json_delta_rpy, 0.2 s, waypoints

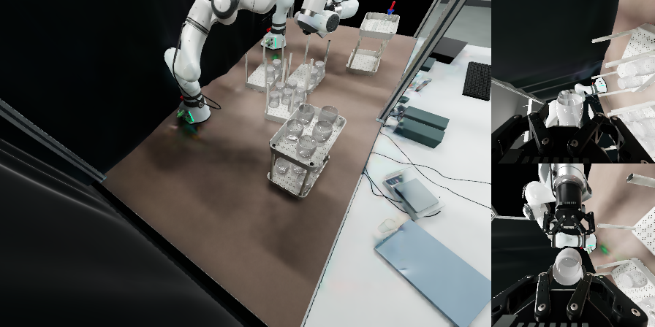R 353 139 386, -67 70 -26, 18 -19 -97, 59. L 332 213 369, -65 -76 3, 18 -19 -97, 88. Camera 854 -1148 861, -37 44 -82, 83 56 -7

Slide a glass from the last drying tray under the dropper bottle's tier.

{"right": {"position": {"x": -0.2, "y": 0.0, "z": -0.3}, "rotation": {"roll": 0.0, "pitch": -0.1, "yaw": -0.1}, "grip": 0.22}, "left": {"position": {"x": -22.6, "y": -29.0, "z": -0.4}, "rotation": {"roll": 0.0, "pitch": -0.1, "yaw": 0.3}}}
